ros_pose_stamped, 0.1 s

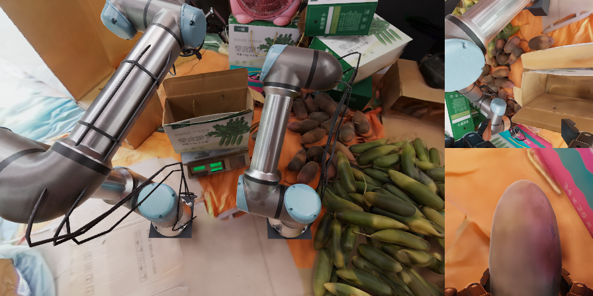R 696 -183 38, -2 27 -96, 80 -57 -18, 78. L 421 54 628, 10 -49 -87, -16 85 -50, 88. Camera -198 5 1128, 47 3 -88, 1 -100 -2
right_pose: {position: {x: 0.6964, y: -0.1826, z: 0.0384}, orientation: {x: -0.884, y: -0.445, z: -0.054, w: 0.128}}
right_gripper: {position: 0.0777}
left_pose: {position: {x: 0.4213, y: 0.0539, z: 0.6281}, orientation: {x: -0.092, y: 0.962, z: -0.256, w: 0.028}}
left_gripper: {position: 0.0876}

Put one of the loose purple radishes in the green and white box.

right_pose: {position: {x: 0.6913, y: -0.1931, z: 0.0907}, orientation: {x: -0.885, y: -0.445, z: -0.055, w: 0.127}}
right_gripper: {position: 0.0380}
left_pose: {position: {x: 0.4213, y: 0.0540, z: 0.6281}, orientation: {x: -0.092, y: 0.962, z: -0.257, w: 0.029}}
